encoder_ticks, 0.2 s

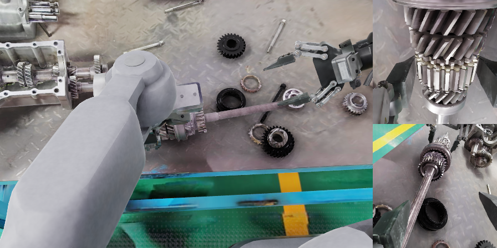R joints -140 -65 83 108 39 9 -2, 347 199 139, -3 86 -51, 70 38 60, 73. L joints 148 -11 -95 -120 3 24 53, 319 449 30, 26 4 -97, -96 -11 -26, 56. Camera 10 389 710, 42 -2 -91, -5 -100 0
454,1307,2989,3275,2486,2155,2020,73,3732,1924,963,678,2077,2317,2646,56

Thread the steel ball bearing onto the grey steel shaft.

500,1336,2953,3290,2339,2187,2029,74,3732,1924,963,678,2077,2317,2646,16
